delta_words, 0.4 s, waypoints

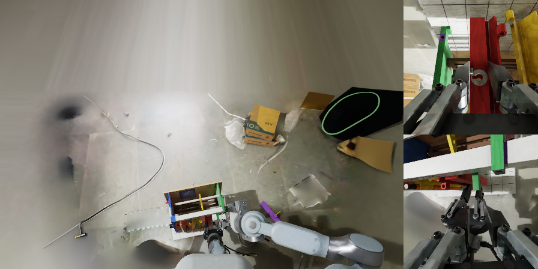R 67 1317 285, -36 91 20, 93 33 17, 21. L 19 1444 317, -11 71 69, -98 3 -19, 22. Camera 1564, -1 87 50, 100 2 0

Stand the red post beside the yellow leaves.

R right 0 close 1 L left 8 tipaway 0 close 22
